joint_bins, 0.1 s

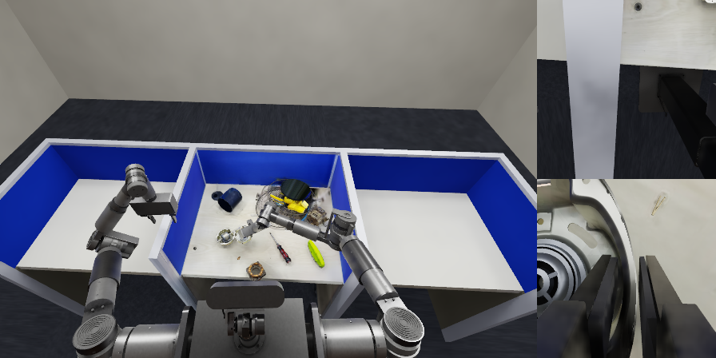R joints -19 99 8 -54 53 65 39, 573 35 81, 38 23 -90, 45 -89 -4, 9. L joints -157 -67 129 -105 -76 133 -67, 466 377 375, 1 -2 -100, 0 -100 2, 80. Camera -124 -40 1292, 66 -2 -75, -3 -100 0

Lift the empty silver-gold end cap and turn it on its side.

128 128 128 128 128 127 127 0 128 128 128 128 128 128 128 253
